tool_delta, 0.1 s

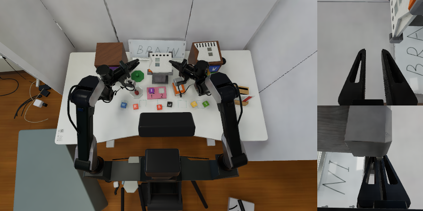R 67 830 526, -84 6 54, -5 -100 4, 6. L -116 784 498, 80 -1 60, 0 100 1, 25. Camera 983, 0 95 32, 100 0 0

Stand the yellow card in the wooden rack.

R497523494500497499494 L509529527499501499499
